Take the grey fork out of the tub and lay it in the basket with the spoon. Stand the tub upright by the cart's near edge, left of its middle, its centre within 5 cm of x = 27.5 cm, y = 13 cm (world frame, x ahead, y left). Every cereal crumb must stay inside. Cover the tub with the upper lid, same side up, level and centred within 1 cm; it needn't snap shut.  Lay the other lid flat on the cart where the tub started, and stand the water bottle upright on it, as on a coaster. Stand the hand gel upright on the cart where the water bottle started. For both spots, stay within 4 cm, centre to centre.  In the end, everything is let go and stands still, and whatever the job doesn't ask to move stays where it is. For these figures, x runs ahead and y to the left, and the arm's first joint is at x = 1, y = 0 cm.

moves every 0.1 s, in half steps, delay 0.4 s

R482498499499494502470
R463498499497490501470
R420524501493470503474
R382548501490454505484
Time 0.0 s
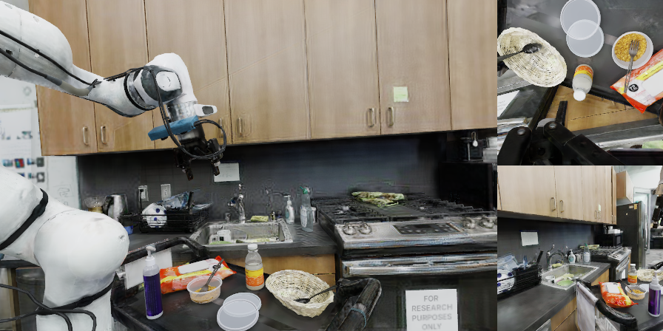C502 R466517436518597513409512539088e390466325

R352578501486432508494
R341596500483420508500
R343610496482410510500
R348618497481406512500
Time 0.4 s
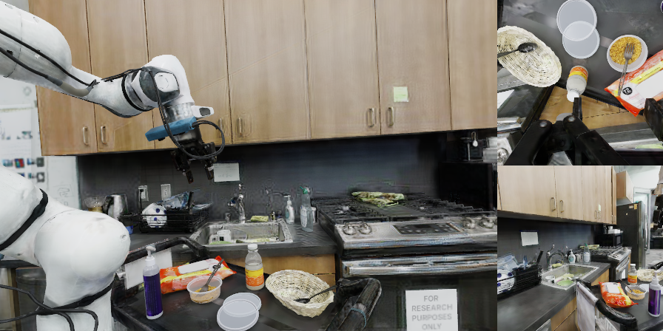C502 R461518437517598512406512532061e391466323

R365628500484410511500
R379636506486416512500
R416626507489436510500
R445612509493452508500
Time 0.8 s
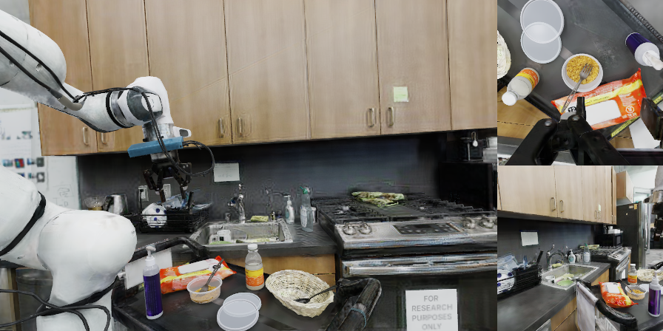C502 R438532438508599507401509492058e398468318

R473572509497472505500
R488536509500484504500
R492510509502492504500
R492500509504496505500
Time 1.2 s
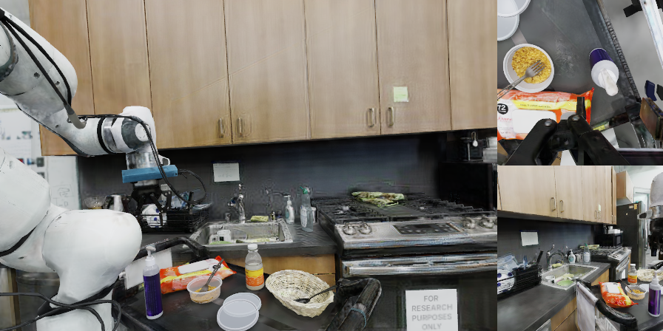C502 R421551437502600501411502455058e408465318

R492496509505498503500
R492496509505498503500
R494498506
R496498502
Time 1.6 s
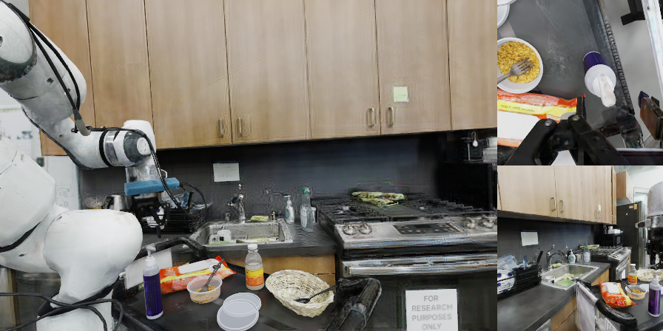C502 R420558437502600498415500447058e410463322

hold
hold
hold
hold
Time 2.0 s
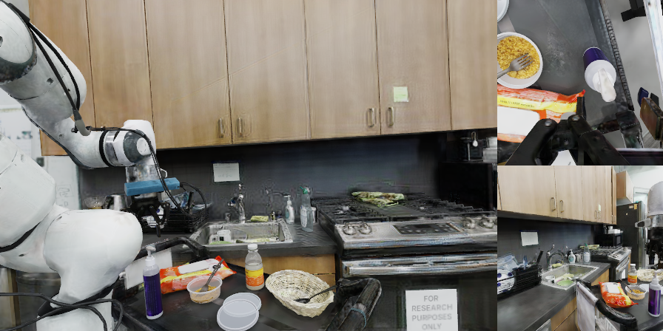C502 R419558438500600500415500447058e410463322

R502530497
R505558496
R503580495
R502592497
R501582498
R499570502
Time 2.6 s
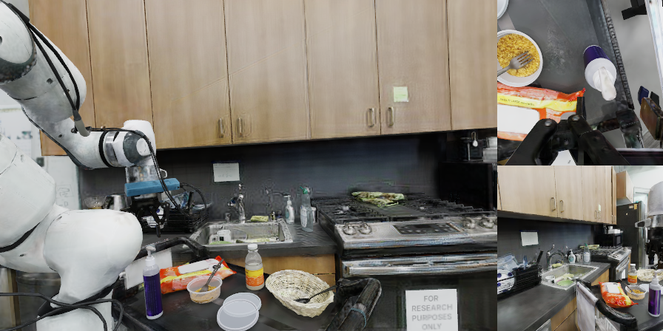C502 R419559439500600501415501447058e410463322

R498550503
R497536505
R497522505
R498514503
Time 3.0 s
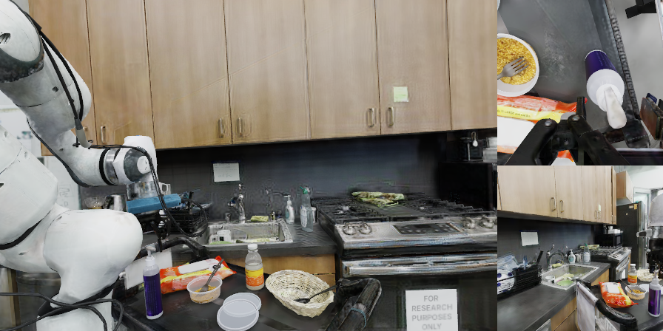C502 R420571438500600502415501447058e410461325

R496510502497498501460
R496508502497498501460
R496508502497498501460
R498508503497500501460
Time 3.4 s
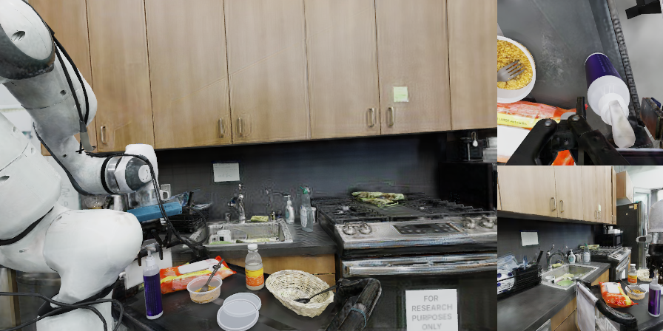C502 R420575438500600502415501447058e411459328

R498504499497500501466
R499502495497500501473
R502480492497502501474
R506460490497506501474
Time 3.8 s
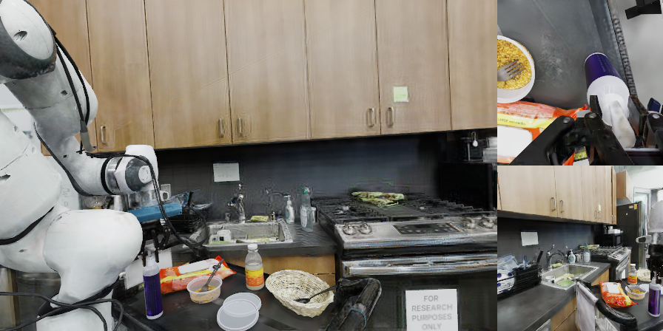C502 R420576438500600501416501446030e411459329

R534440474497516501490
R565420462498528499490
R606422445500544500490
R635430432501556498490
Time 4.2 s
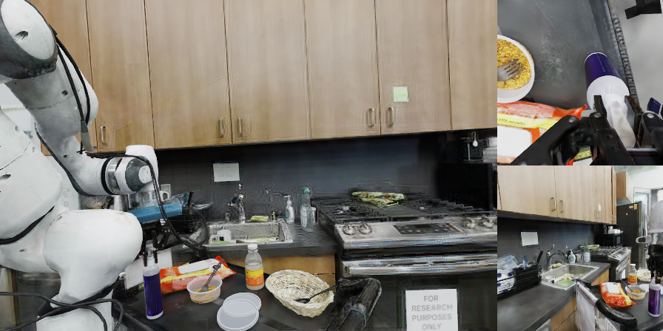C502 R419576438500600501416500446026e411459329

R654448420500566496490
R658464413499572495490
R658478409497576493490
R655488407497580493490
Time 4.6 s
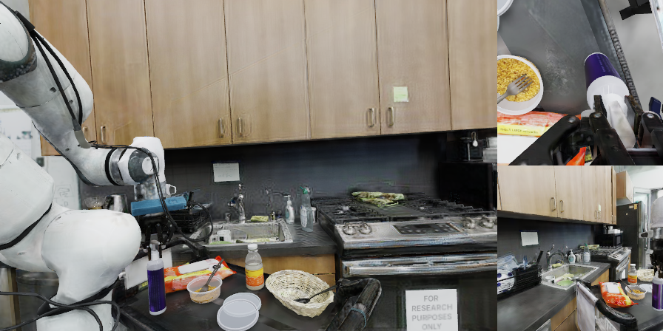C502 R427570434498600500410498457026e407462323

R653496406496580495490
R652498407496580495490
R654504411496578495490
R659506416495574497490
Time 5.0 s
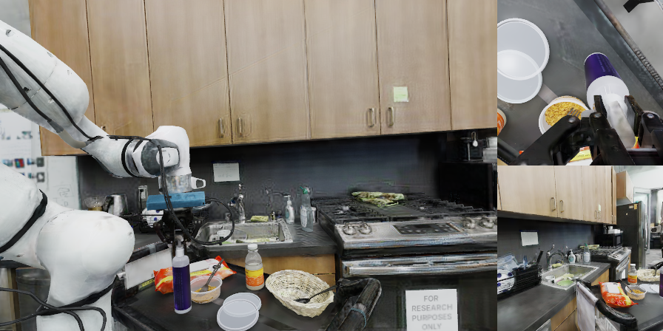C502 R449566424498600502401498489026e396466321

R661510420492568498490
R663514421491562499490
R638522434491548499490
R613530445491536499490
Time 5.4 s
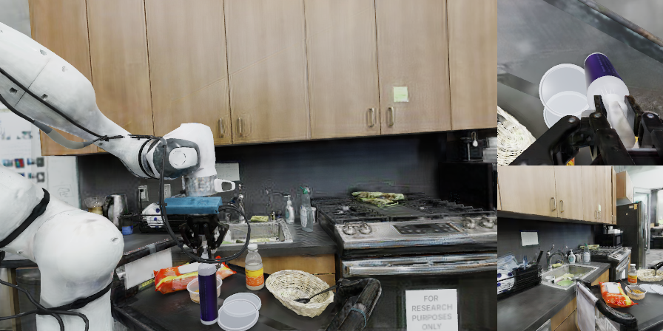C502 R468567412499600503403498526026e390464328

R577522462489524498490
R549510473489516498490
R532496482492510498490
R526488483493508496490
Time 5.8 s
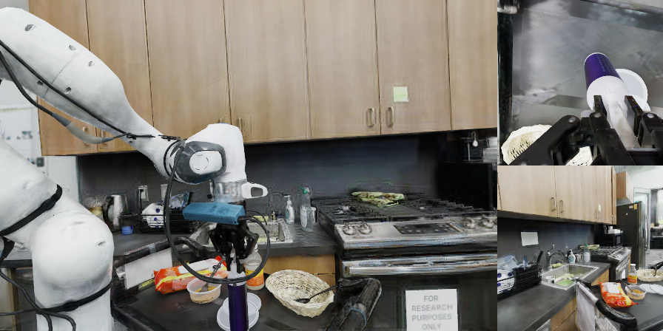C502 R487571402499600504414497551026e395458339

R524484484494506494490
R522484483494506494490
R518486485495504497490
R510492487
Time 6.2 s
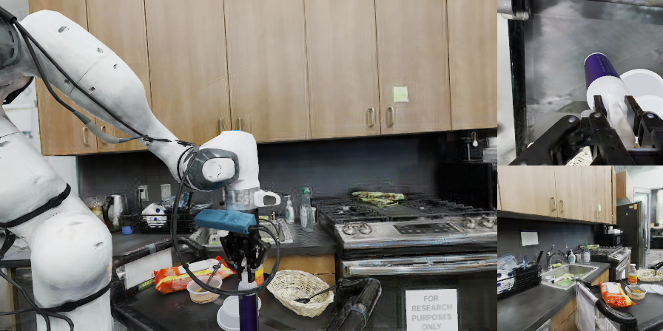C502 R492574400498600502417497556026e401455345

R502496492
R497498493
R495500497
R494500499
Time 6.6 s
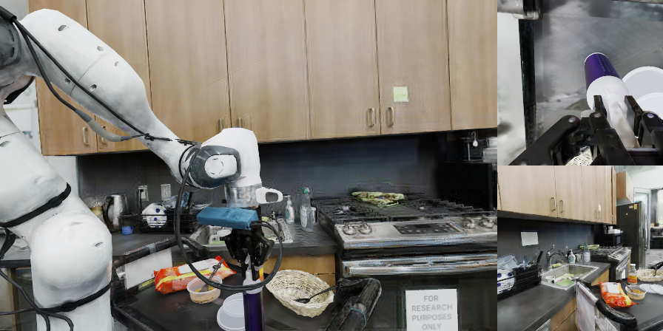C502 R495573399501600501418500558026e401454345

hold
hold
hold
hold
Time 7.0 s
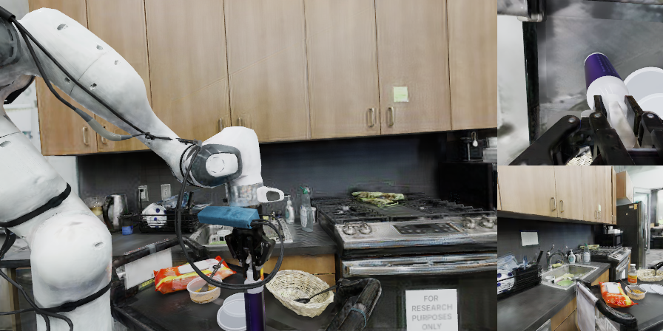C502 R495572398500600500419500558026e401455345

hold
R501508503
R503516502
R503520502
R503524502
R505520503503500499532
R506518506504500498532
R506514506505500496531
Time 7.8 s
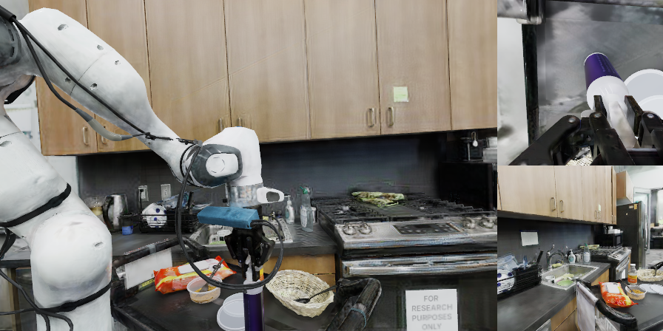C502 R495573398499600499419500558026e402454345

R506512506505500496522
R504484505504500498513
R502456504
R499420506
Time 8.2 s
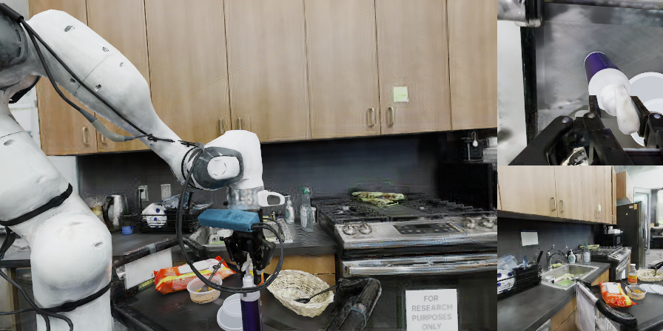C502 R495574398499600498419500558040e403454346

R493390508
R475398541505498499478
R459418576507496497478
R435462622509496496482
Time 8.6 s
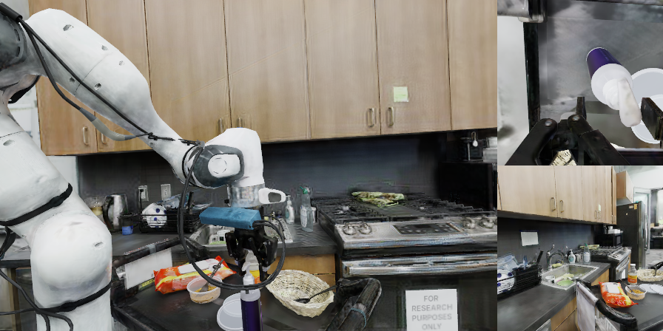C502 R496572398500600499419500559058e402454345

R420498655511496497492
R414528672513496498500
R418546677515496498500
R422564675516496496500
